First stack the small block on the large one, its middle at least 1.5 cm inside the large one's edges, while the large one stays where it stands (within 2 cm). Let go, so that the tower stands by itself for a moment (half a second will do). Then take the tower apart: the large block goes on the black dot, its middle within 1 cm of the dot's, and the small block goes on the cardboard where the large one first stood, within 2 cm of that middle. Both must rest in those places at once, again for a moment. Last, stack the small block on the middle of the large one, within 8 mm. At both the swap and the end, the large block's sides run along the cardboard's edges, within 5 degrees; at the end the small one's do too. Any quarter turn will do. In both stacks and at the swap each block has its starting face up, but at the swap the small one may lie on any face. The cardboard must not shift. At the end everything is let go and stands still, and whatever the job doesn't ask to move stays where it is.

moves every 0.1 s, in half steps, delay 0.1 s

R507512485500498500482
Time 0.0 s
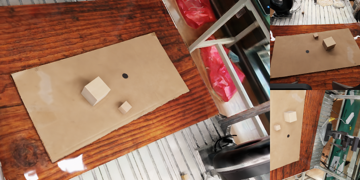C557 R535621389532565431409501458073

R511526468500496500482
R520542445501494502492
R527560430503490503508
R526564433506488504500
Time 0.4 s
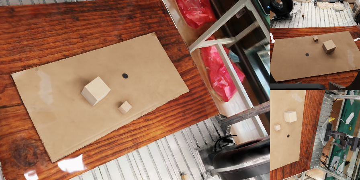C557 R537624383533564431409501458057

R528558432503486503500
R529550429500484500500
R530544427499484498500
R532544421497484499500
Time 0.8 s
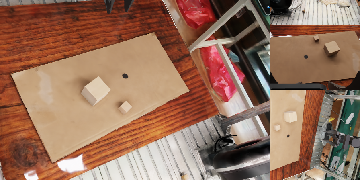C557 R540631374535566434411500454056

R532546421498482501500
R533548423500482500500
R531552424501480502500
R529554425501480502500
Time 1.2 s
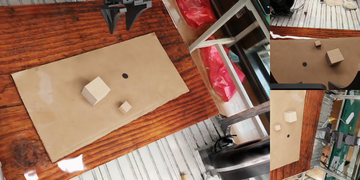C557 R545638361540566436415500448056

R527554430501480502500
R527558430503480501500
R529562429503480501500
R525560437503480501500
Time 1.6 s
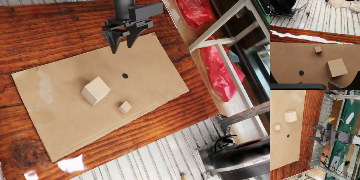C557 R550644349544566439419500441056

R526564439503480503500
R526566439505478502500
R523560448505482502500
R519570454508482503500
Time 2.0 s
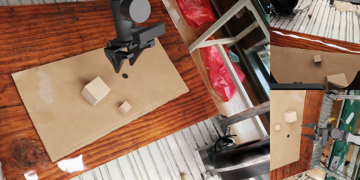C557 R554649337549564441424499435056

R516574462510482505500
R514572469510484505500
R508576482515484505500
R506576493517486506500
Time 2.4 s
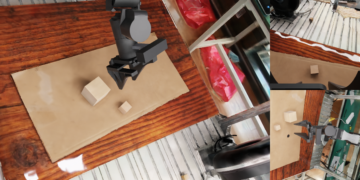C557 R558653329553562442428497431056

R505574496517486506500
R503574503518488508500
R496570512520490507500
R495568515520492507500
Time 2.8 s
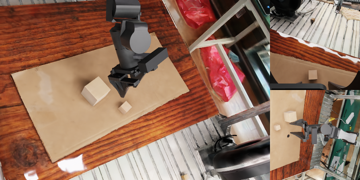C557 R560656325555562444431496427056

R496568517519492506500
R497570514517492506500
R499574513519492506500
R498574511519492506500
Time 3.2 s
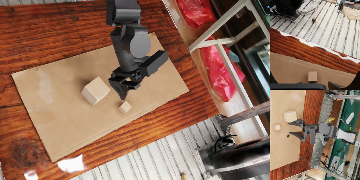C557 R561657324556563446433496426056

R497570514519494506500
R493564520519496506500
R491560522517496506500
R491558521517496506500
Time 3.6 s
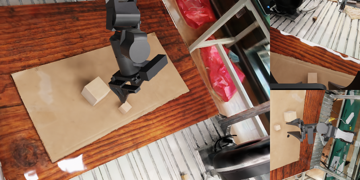C557 R562659323557563447434496425056

R491558521517496506500
R491558521517496506500
R491552521517498504500
R493538515512498504500
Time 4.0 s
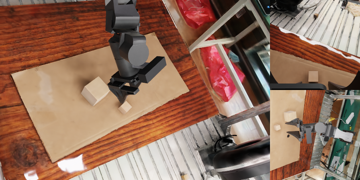C557 R561663324557566450435498424056

R495516508507500502500
hold
R502496499
R503494497
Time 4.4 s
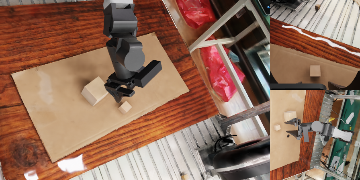C557 R560667326556569454436501424056

R503494497
R503494497
R503494497
R503494497
R501494497
R501496497
R501496497
R501496497
R513500489
R525506480
R532526477
R529548487
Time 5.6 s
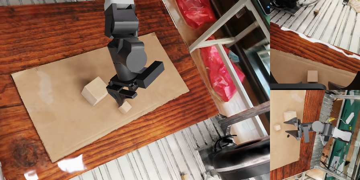C557 R562664322557566451435498424056

R528564500510502505500
R523556510510502505500
R518546513510502505500
R512536508506504504500
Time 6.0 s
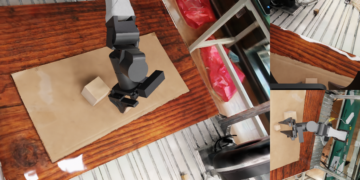C557 R565670319557566452436499423056

R508534503506504504500
R508538503506504504500
R510538503503504503500
R510538505503504503500
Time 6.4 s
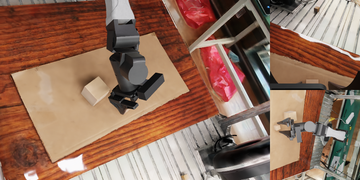C557 R566674319557567453436500423056

R512536504
R511536502
R511536502
R510532503
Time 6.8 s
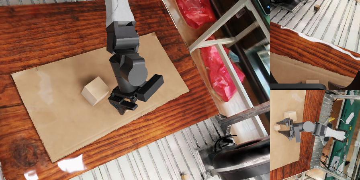C557 R566675319557567453436501423056

R507526502
R509520501
R509520501
R508520503
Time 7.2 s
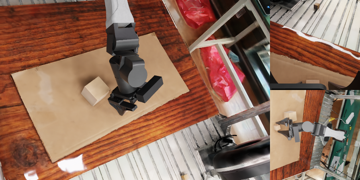C557 R567676319556567452435500424056

R504522505
R500518504
R496512501
R496504500
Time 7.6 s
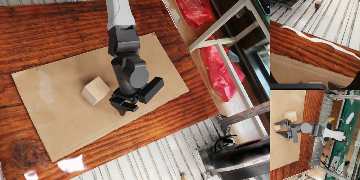C557 R568678319556568452435500424056

R496498501
R496496501
R497494499
R499488496
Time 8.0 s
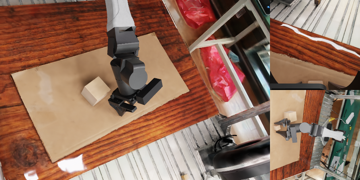C557 R568680320555569453435501424056

R499486496
R499486496
R499486496
R499486496
R500486496497500499460
R501486497497500499460
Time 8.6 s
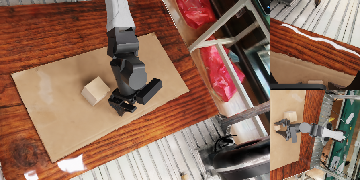C557 R567680320555569453435501424049

R501486497497500499463
R501486497497500499480
R501488497497500499480
R501488497497500499480
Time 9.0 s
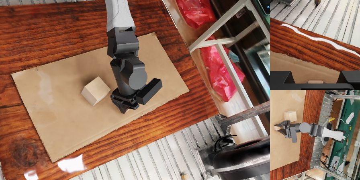C557 R567680320555569453435501424026

R501488497
R501488497
R501488497
R501488497
R501488497
R501490497
R501490497
R501490497
R501492497
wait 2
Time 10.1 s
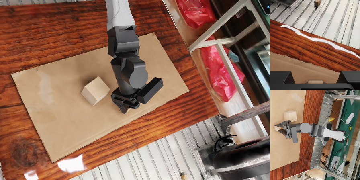C557 R568679320555568452435500424026

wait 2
R501468497497500499490
R502434493495500498490
R502402495492500497490
R501380497490500497490
R487382511
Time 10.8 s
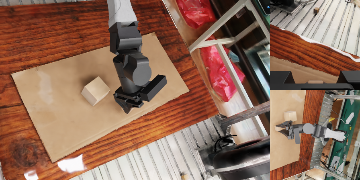C557 R568671318556565449435498424026

R472398521
R447434535508500503490
R426464541513502506490
R428494540515500507490
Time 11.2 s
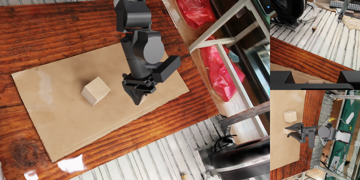C557 R566650318558560444434494425026

R422514538515500507490
R422526542515498507490
R437534543515494505490
R434522536508494505490
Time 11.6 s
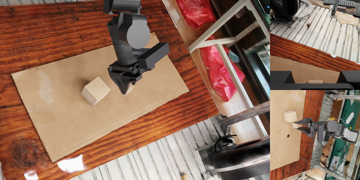C557 R554646322555563444431496428026

R430514531503494503490
R440514527503494501490
R451514518
R477538507500494500490
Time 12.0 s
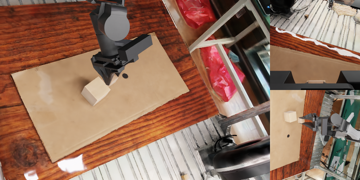C557 R542647327553565446430497429026

R496562506503492501490
R504576505507492502490
R505572502507492502490
R505570502507492502490
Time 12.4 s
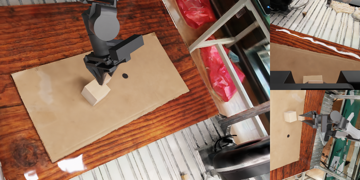C557 R539650327553565445430497429026

R506578504510492503490
R503586507514494503490
R504588509514494503490
R504592509516494503490
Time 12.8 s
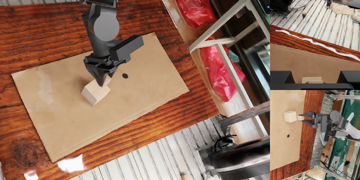C557 R539651326553564444430496428026

R502600512516494503490
R502602512519494504490
R502600512519494504490
R502590512516494503490
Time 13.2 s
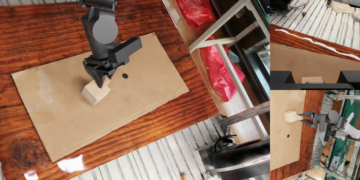C557 R539654326553564445430496428026

R502580510514494503490
R504574509513494501490
R504574509513494501490
R504574511513494501490
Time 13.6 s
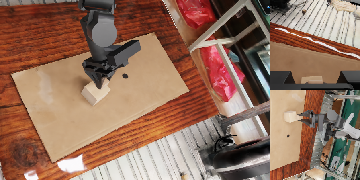C557 R540656326553565446431497428026

R502568512514494503490
R501550513510496503490
R499524509
R500502504
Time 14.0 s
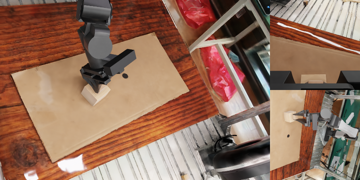C557 R540665328554568451432500427026

R501490497
R499490498
R499490498
R499492498
R502492499
R499492498
R499492498
R499492498
R499492498
R499492498500500500540
R499492498500500500540
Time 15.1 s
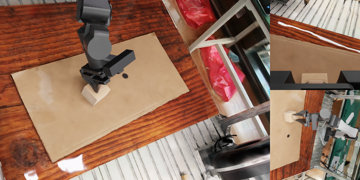C557 R540665328554569451432501426027

R502492499500500500540
R502492499500500500523
R502492499
R499492498
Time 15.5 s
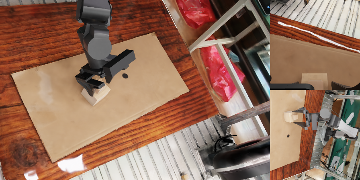C557 R540665328554569451432501426071

R499494498
hold
R500502504
R498506507
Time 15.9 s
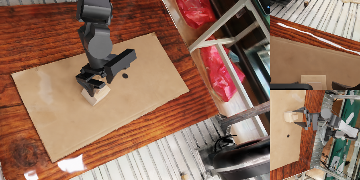C557 R540664327554568450432500426072

R500506504
R499504503
hold
hold
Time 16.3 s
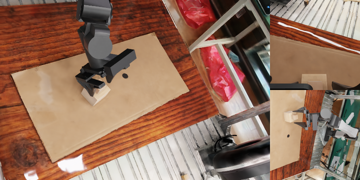C557 R540664328554568451432500426072

R499516503
R499530503
R500538504
R498544505
R498542501
R500534494
R501532491493500498500
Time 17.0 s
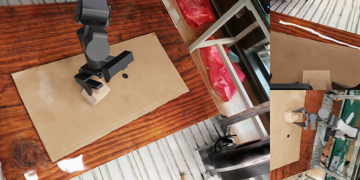C557 R539669330554570453432502426072

R501534491493500498500
R500538496
R502532495
R502526493
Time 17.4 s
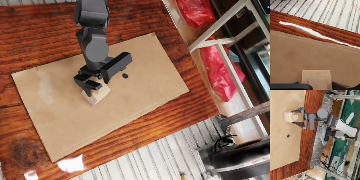C557 R539671330554569452432501426072

R502522493
R500524494
R500526496
R501524497
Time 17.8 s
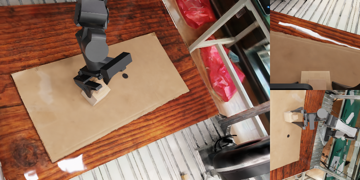C557 R540671329554568451432500426072

R502520499
R502516499
R500512500
R500506500
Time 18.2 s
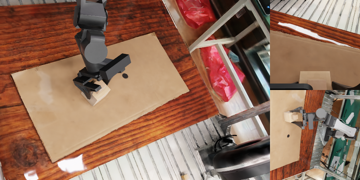C557 R540673329554568450432500426072

hold
hold
hold
hold
R500498500500500500460
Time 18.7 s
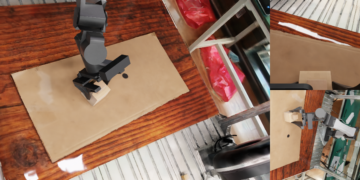C557 R540674329554568451433500426072

R500498500500500500460
R500498500500500500470
R500498500501500502473
R500498500501500502473
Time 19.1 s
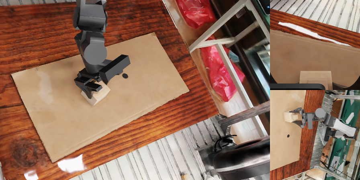C557 R540674329554568451433500426058

R498498501500500500473
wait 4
R501470497497500499490
R500444496493500498490
R500418496491500499490
R502394495489500498490
R508392499487502499490
R515392499484506497490
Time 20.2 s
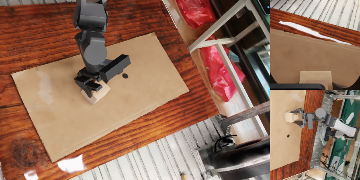C557 R540672330554569452433502426058

R527400509483512496490
R543414522485516495490
R562432539488520496490
R573440541487522494490
